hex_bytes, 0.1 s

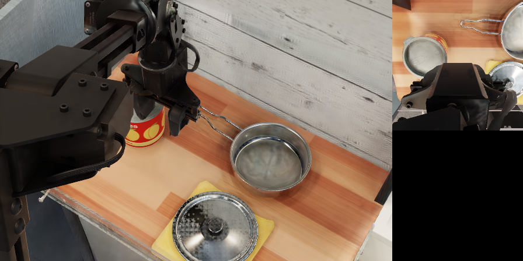R -38 547 395, 1 100 -1, 84 -2 -54, 34. Camera 628, 0 83 56, 100 0 0

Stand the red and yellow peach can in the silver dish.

8167D88048008008004DA
